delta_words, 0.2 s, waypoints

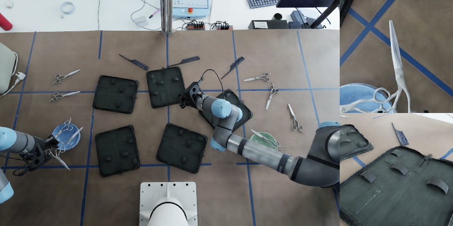R 65 1024 412, -54 69 47, 67 1 74, 0. L -538 944 112, 0 100 -1, -77 0 -63, 56. Camera 1041, 1 96 29, 100 -1 0

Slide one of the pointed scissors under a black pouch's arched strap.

R right 2 down 3 near 1 tipaway 0 close 1 L right 83 up 10 away 32 ccw 22 close 10
